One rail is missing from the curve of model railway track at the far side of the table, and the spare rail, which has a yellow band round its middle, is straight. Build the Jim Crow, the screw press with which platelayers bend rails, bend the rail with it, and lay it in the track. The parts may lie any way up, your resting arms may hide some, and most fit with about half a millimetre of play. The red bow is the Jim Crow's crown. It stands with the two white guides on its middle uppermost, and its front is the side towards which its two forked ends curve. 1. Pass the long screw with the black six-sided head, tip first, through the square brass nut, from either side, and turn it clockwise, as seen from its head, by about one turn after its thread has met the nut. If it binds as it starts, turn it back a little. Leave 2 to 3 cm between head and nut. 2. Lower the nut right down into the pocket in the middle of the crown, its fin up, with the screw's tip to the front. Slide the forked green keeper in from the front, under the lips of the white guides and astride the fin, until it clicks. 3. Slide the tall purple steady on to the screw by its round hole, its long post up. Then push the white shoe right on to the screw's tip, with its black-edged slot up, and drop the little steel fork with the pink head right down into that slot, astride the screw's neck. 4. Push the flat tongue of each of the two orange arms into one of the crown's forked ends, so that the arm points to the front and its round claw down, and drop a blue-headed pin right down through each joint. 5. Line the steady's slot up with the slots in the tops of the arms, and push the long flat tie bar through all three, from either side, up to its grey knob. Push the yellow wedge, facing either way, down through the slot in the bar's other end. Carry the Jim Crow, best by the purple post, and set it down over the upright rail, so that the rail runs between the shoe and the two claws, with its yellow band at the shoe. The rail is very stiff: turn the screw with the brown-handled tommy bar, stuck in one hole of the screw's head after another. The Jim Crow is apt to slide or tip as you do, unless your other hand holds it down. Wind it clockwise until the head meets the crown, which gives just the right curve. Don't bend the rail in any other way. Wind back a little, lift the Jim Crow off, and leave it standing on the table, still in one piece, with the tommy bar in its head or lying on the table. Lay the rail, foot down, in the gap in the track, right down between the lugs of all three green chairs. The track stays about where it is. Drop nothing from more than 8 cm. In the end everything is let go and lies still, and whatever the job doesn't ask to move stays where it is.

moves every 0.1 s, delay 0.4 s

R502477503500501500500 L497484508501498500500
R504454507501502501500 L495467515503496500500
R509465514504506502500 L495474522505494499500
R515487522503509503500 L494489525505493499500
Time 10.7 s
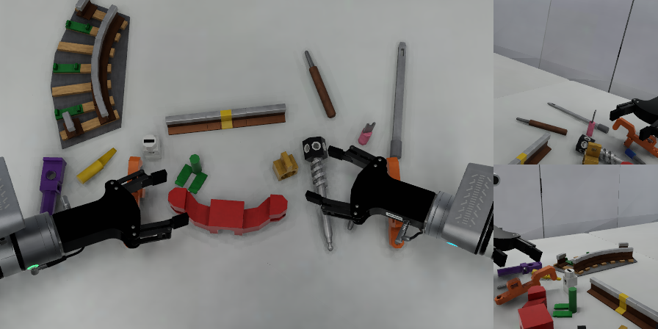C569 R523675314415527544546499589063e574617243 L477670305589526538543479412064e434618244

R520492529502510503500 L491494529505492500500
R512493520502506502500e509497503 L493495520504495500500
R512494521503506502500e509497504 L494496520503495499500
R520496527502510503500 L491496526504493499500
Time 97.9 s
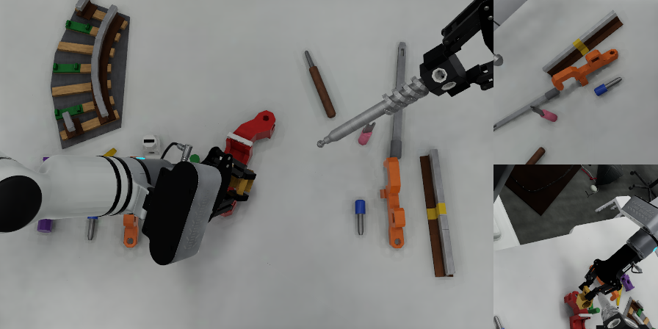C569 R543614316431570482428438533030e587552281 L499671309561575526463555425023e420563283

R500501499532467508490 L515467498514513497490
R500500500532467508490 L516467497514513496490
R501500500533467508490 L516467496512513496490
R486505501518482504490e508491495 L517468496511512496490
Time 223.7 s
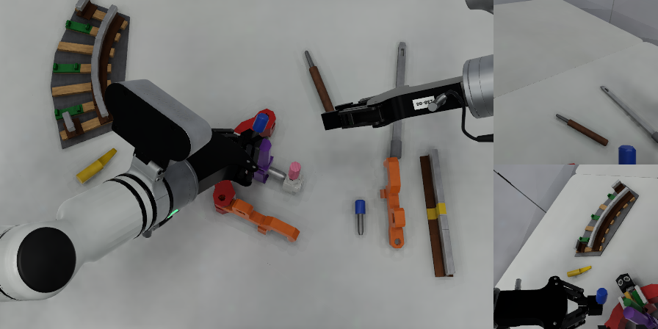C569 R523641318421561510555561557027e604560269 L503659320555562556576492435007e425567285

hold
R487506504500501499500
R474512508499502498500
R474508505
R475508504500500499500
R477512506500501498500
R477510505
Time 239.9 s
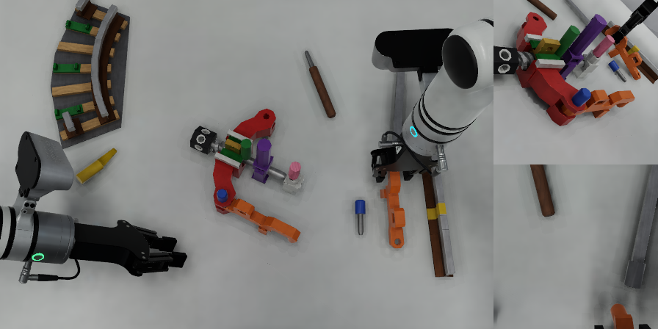C569 R551688318498600502600501507027e564561287 L477682290579561502545444430028e400596251

R500500500500500500487
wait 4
R499488501500505501490
R498477502500510501490
R498476506501514501490
R497480506501517502490
R495484505501518503490
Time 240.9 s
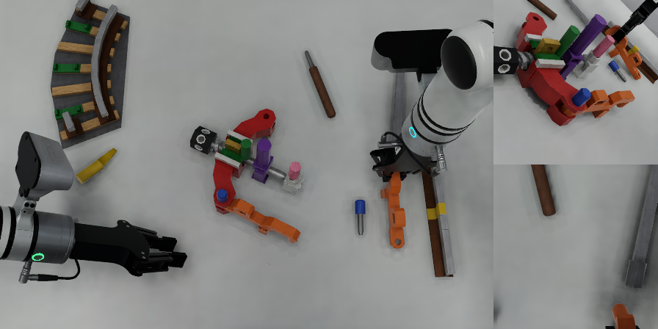C569 R550687317498600502600502506014e564561287 L477682290579561502545444430028e400596251

R495484507501518503490
R494484507500518502490
R494484506500518502490
R493485506500518503490
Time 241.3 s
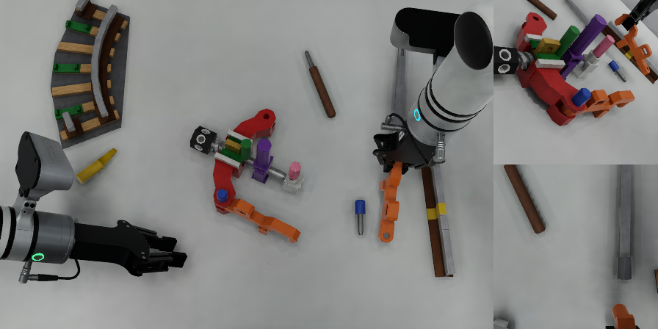C569 R549680318496600502599504484014e564553287 L477682290579561502545444430028e400596251

R495485507500518503490
R496485508499518502490
R495485508499518502490
R495485510500518503490
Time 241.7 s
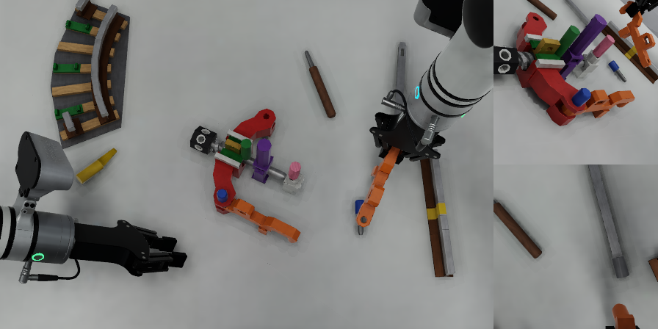C569 R547674320494600504592507461014e563549286 L477682290579561502545444430028e400596251

R497486511500518503490
R499489513499518503490
R498493513499518503490
R497502510499518503490
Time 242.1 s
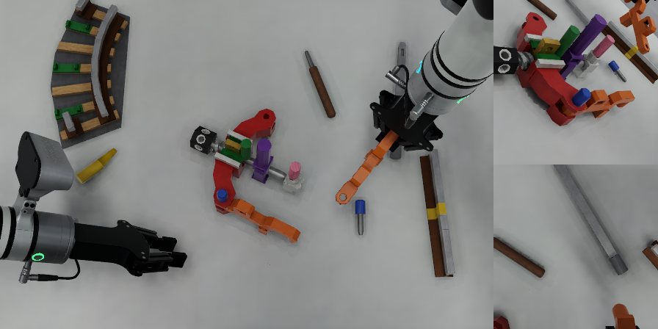C569 R545668323491600505575510434014e562545285 L477682290579561502545444430028e400596251

R495510505498518503490
R494514501498518503490
R494515499498517503490
R494516499498518503490
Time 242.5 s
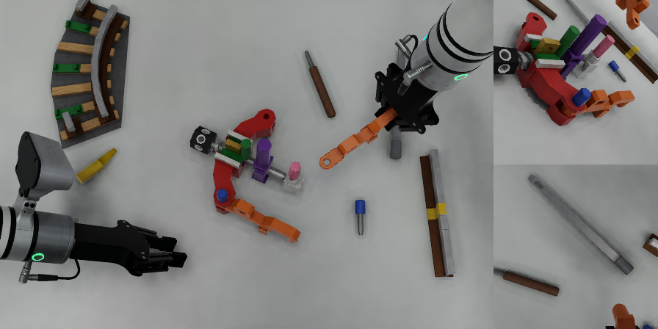C569 R544664328489599507557512418014e562544285 L477682290579561502545444430028e400596251

R494516499498518503490
R494516498498517504490
R494515498498518504490
R495515498497518503490
